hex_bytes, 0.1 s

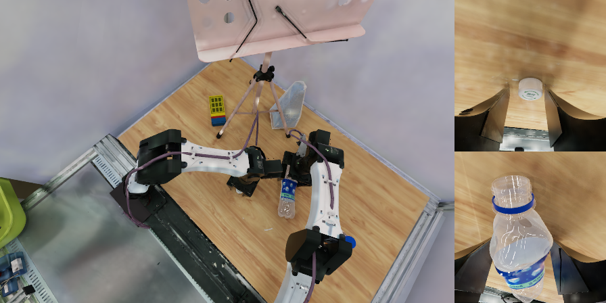R 244 728 141, -10 99 7, 96 12 -25, 69. L 47 736 104, -2 100 0, 87 2 -49, 46. Camera 750, 0 94 33, 100 0 0

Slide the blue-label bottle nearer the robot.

7FC7FC7FC7658007FA40C800800800800800800744
